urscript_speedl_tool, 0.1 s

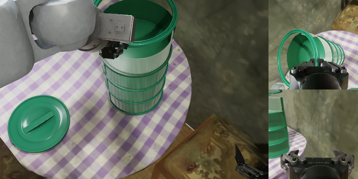R 336 757 237, -9 29 95, 100 3 9, 102. L -16 534 418, 31 82 48, -12 54 -83, 11. Camera 963, 0 88 47, 100 0 0

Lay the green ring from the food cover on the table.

speedl(in_tool([0.000, 0.000, 0.000, 0.00, 0.00, 0.00]), a=5) # right
rq_move(0) # right
speedl(in_tool([-0.004, 0.008, 0.008, -0.04, -0.01, -0.02]), a=5) # left
rq_move(255) # left
